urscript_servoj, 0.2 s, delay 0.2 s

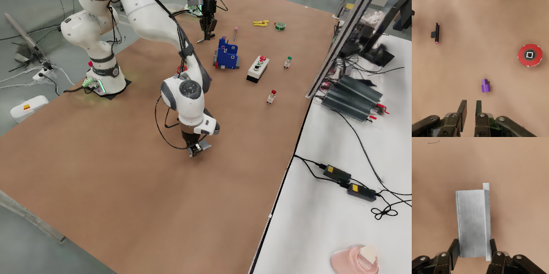R joints -5 32 -12 -110 14 141 -85, 602 -697 51, 3 3 -100, 86 -50 1, 46. L joints -87 29 26 -102 -21 154 74, 375 -156 232, 23 -42 -88, -80 44 -42, 16. Camera 859 -1163 863, -24 55 -80, 88 47 6
servoj([-0.0813, 0.5594, -0.2180, -1.9249, 0.2476, 2.4605, -1.4872]) # right
rq_move(123) # right
servoj([-1.5116, 0.5051, 0.4536, -1.7741, -0.3650, 2.6946, 1.2903]) # left
rq_move(209) # left

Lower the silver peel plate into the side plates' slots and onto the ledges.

servoj([-0.0577, 0.5179, -0.2460, -1.9414, 0.2133, 2.4461, -1.4552]) # right
rq_move(239) # right
rq_move(211) # left
